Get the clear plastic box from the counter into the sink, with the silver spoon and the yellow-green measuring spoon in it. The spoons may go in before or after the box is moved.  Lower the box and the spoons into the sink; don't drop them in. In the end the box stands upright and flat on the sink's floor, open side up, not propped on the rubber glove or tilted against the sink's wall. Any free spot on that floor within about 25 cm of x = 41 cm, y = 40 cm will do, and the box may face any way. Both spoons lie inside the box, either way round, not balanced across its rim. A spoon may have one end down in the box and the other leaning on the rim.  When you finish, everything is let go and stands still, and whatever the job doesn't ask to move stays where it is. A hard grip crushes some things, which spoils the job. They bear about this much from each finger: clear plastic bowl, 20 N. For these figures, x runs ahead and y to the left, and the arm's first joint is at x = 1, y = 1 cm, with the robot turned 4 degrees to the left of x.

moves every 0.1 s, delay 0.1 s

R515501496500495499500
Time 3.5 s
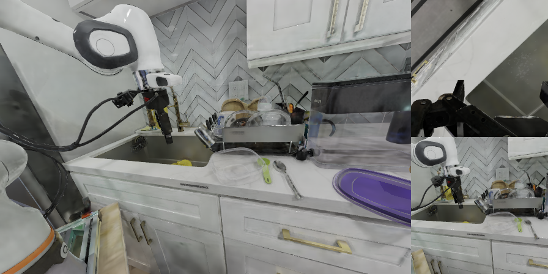C519 R464539355501599512458490590088e372446275

R529502492500491497500
R531502491500491497500
R540502489500489497500
R546501489500487496500
R551500488500485495500
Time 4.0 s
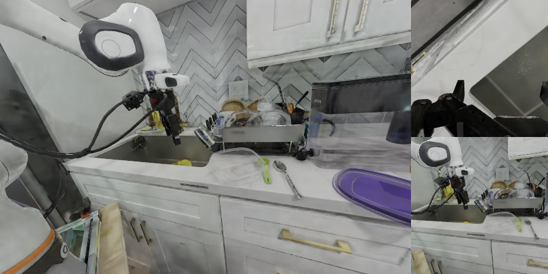C519 R472540353502599513450489586088e376445276

R555501487499485495500
R556501486499484495500
R556501487499484495500
R556502487500484495500
R556502487500484495500
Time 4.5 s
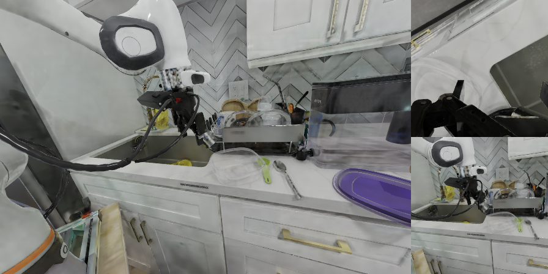C519 R489541348505599516434491575088e386442280

R555502487500484495500
R555501488500484495500
R555501490501484496500
R554501492502484496500
R554501494503484496500
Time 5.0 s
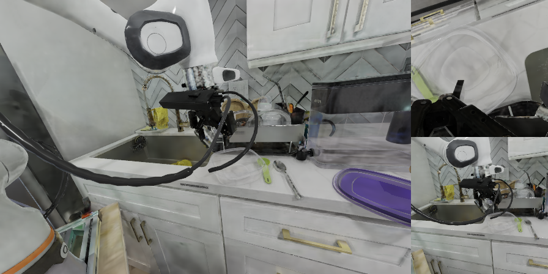C519 R509542341508598518420496559088e398441286

R555502495503484496500
R555502495503484496500
R555501495504484497500
R556501494504484497500
R552501494503485497500
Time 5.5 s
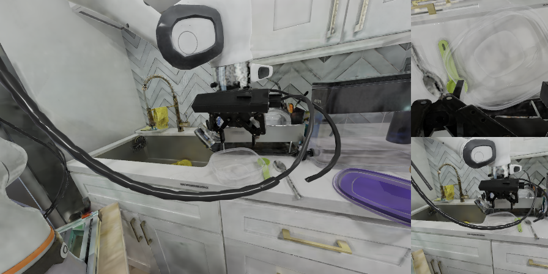C519 R524543337509597523411498545088e409442292

R540501496502489498500
R534500498502490499500
R529499498502491500500
R527497497502491500500
R524497496502493500500
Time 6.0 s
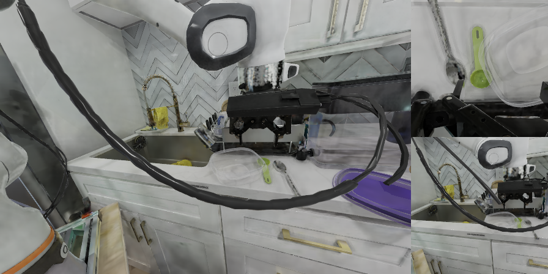C519 R538545335509596527405500532088e419445298

R521497497502494500500
R518497498502495500500
R516497498502495501500
R515497498502495501500
R514497498502495501500
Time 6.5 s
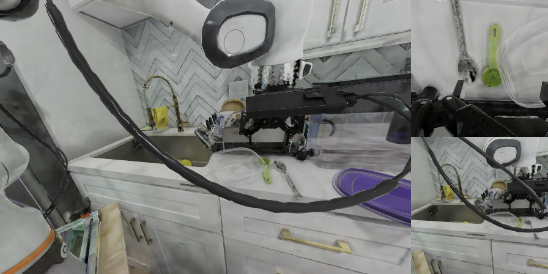C519 R543545334508596528404501527088e424447300

R514497498502496500500
R511497499502497500500
R508497500
R505496500
R504496500
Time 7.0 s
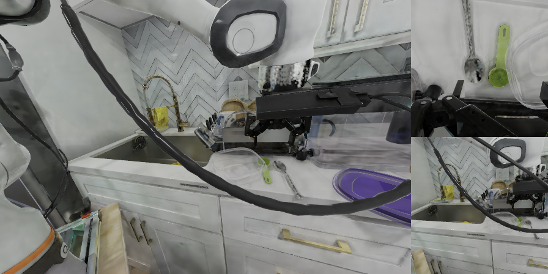C519 R546545333508595529403501524088e426448302

R503496500
R503496500
R502498500
hold
hold
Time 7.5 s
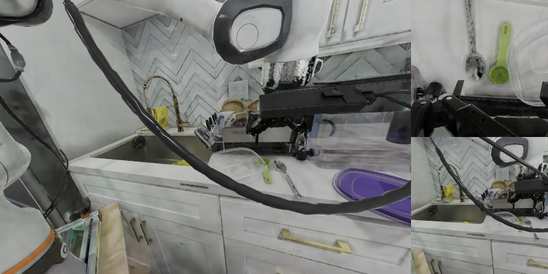C519 R547544333507595530403500523088e427448302

hold
hold
hold
hold
R507512497500498500460
R514525493500496500460
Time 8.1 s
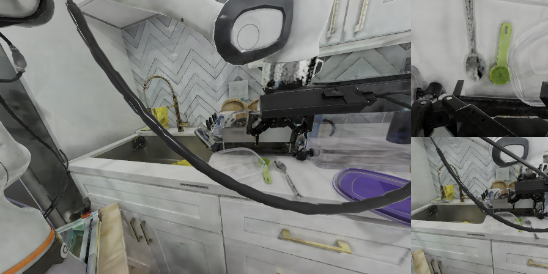C519 R547545333507595530403500522087e428449302

R514525493499496500460
R518532492499496500460
R521536493499495500470
R521533494499495500480
R518535496499497499489
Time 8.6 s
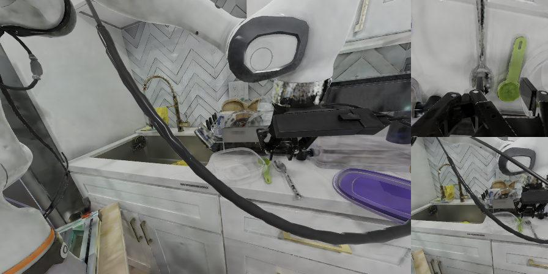C519 R551555330504595531401499517042e434452305

R514535499500498499500
R510531501
R508527502
R507517502
R506508502
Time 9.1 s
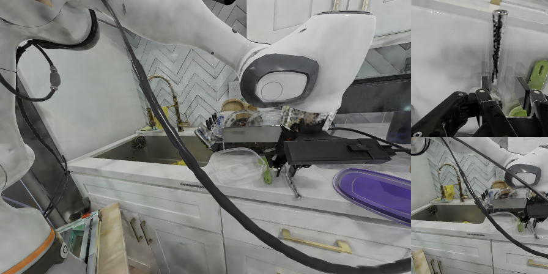C519 R554567329502595531401498514036e441457308

R506502502500500498464
R506499502500500498464
R505500501500500498467
R504501501500501498477
R502502500499501499486
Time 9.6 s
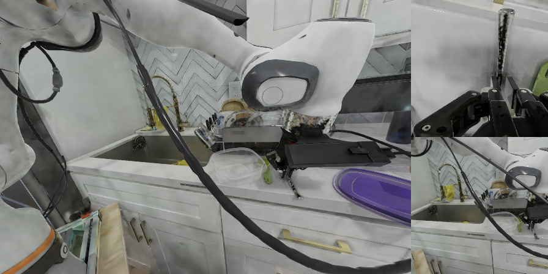C519 R555568330503595531401499514010e442458308

R500502500499500499495
R499502500499500500495
R498502499499500500495
R498502499
R498502499
R498502499
R497502498
R497487499
R496473499498500501495
R491456501492499502495
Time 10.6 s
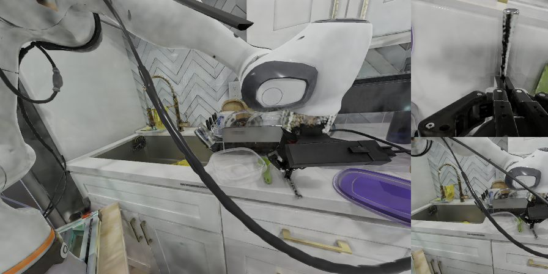C519 R556567330505595530401500514005e442458308

R487441504487498503495
R482432508482497503495
R479431508480497503495
R483449504485499503495
R489468499492500502495
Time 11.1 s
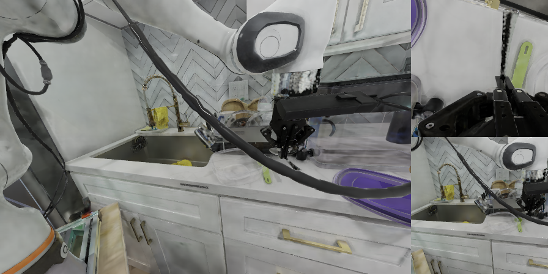C519 R552548333502599510400501508005e436454308

R494484494496501502495
R496492490497502503495
R496493492498502503495
R496493495498502502495
R498493497
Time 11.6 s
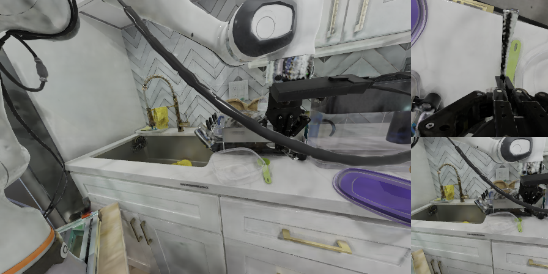C519 R551546332501600508400500509005e434452308

R499494500
R499496501
R499498501
hold
hold
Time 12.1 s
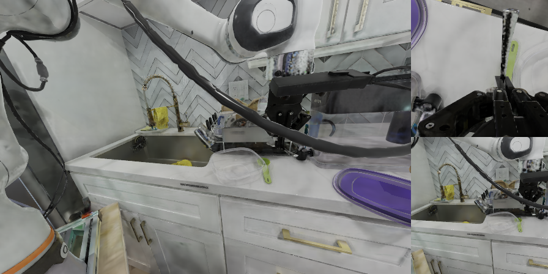C519 R550544331501600506400500510005e433452308

hold
R485500503498499500495
R471499507496499501495
R466498510497499501495
R456497513497499500495
R451496512497499500495
